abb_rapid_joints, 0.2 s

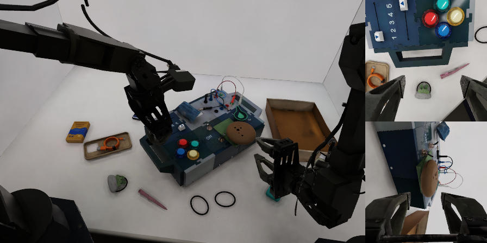R joints 22 30 78 -4 -91 87, 281 -157 116, 84 44 -32, 29 14 95, 48. L joints -38 -8 39 2 50 12, 243 107 190, 13 -9 -99, -81 -59 -5, 70. Camera -95 -9 586, 68 10 -72, 14 -99 0
T_ROB_R: MoveAbsJ [22.0,30.3,78.5,-4.1,-90.8,87.1], vmax, fine, tool0;
T_ROB_R: g_MoveTo 47.9;
T_ROB_L: MoveAbsJ [-37.6,-8.2,38.7,1.8,50.1,12.4], vmax, fine, tool0;
T_ROB_L: g_MoveTo 69.9;

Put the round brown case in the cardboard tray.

T_ROB_R: MoveAbsJ [23.7,30.5,76.8,-2.2,-89.5,87.2], vmax, fine, tool0;
T_ROB_R: g_MoveTo 47.7;
